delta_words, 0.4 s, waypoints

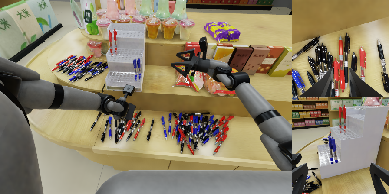R 136 338 557, -93 0 38, 38 1 93, 89. L -80 554 440, 21 82 53, 93 0 -37, 24. Base. Camera 663, 0 72 70, 100 0 0

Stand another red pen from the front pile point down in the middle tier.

R right 0 tipaway 0 L left 1 down 22 away 2 tipnear 1 ccw 1 tipleft 2 open 1 B500500500
